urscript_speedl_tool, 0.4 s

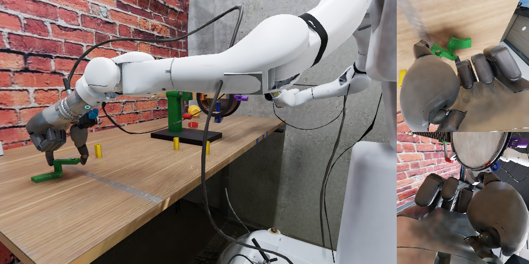R 211 -12 974, -80 31 -51, 49 82 -28, 10, tips -59 -153 225, -58 -171 225, -30 -140 134, -6 -137 139, 10 -146 127. L -349 207 558, 1 100 -4, -100 0 -9, 67, tips -69 132 220, -68 213 220, -28 153 120, -7 157 116, 12 161 110. Camera 242, 0 22 98, 100 0 0

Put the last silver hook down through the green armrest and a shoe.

speedl(in_tool([0.000, 0.000, 0.000, 0.00, 0.00, 0.00]), a=5) # right
rq_move(255) # right
set_thumb([0.000, 0.000, 0.000]) # right
set_index([0.000, 0.000, 0.000]) # right
set_middle([0.000, 0.000, 0.000]) # right
set_ring([0.000, 0.000, 0.000]) # right
set_little([0.000, 0.000, 0.000]) # right
speedl(in_tool([-0.001, 0.000, -0.004, -0.02, 0.57, 0.02]), a=5) # left
rq_move(67) # left
set_thumb([0.000, 0.000, 0.000]) # left
set_index([0.000, 0.000, 0.000]) # left
set_middle([0.000, 0.000, 0.000]) # left
set_ring([0.000, 0.000, 0.000]) # left
set_little([0.000, 0.000, 0.000]) # left
